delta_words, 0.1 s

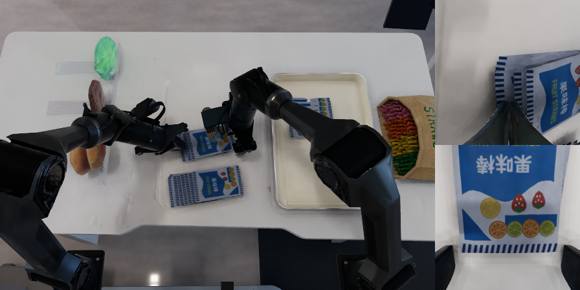R 34 841 355, -9 99 -5, -21 3 98, 86. L -103 838 328, 56 82 11, 80 -57 16, 0. Camera 857, -1 93 36, 100 1 0

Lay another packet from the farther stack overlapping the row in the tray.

R left 2 up 2 away 1 tipaway 0 open 1 L down 2 near 2 tipnear 1 cw 1 tipleft 1
